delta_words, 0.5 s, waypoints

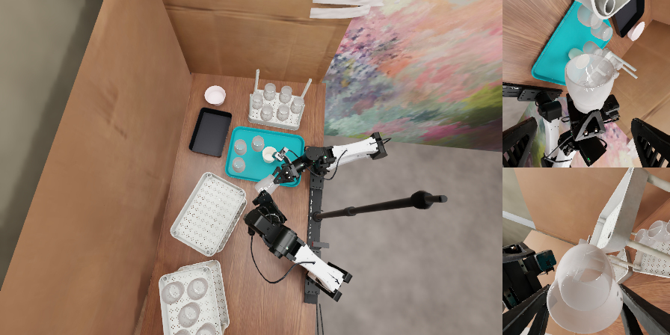R 95 998 221, -84 -4 -53, -22 93 28, 59. L 70 937 129, 1 70 72, -52 -61 60, 90. Camera 1310, 0 96 27, 100 0 0

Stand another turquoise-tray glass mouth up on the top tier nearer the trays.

R right 3 up 6 near 1 tipnear 1 tipleft 1 close 18 L left 5 down 54 away 59 cw 1 tipright 1 open 1
